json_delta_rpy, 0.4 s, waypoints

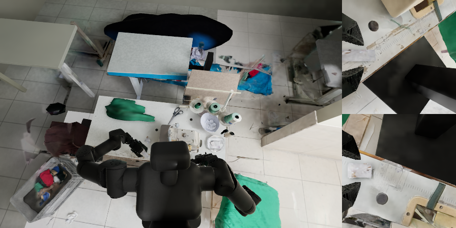R 109 -220 29, -3 14 -99, 98 20 0, 42. L 186 212 42, -35 -36 -87, -72 69 0, 41. Camera 16 -14 1451, 34 0 -94, -2 -100 -1

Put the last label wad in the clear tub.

{"right": {"position": {"x": -0.6, "y": -1.9, "z": -14.3}, "rotation": {"roll": 0.0, "pitch": -0.1, "yaw": 1.1}}, "left": {"position": {"x": 0.0, "y": 0.1, "z": 0.0}, "rotation": {"roll": 0.0, "pitch": 0.0, "yaw": 0.1}, "grip": 0.42}}
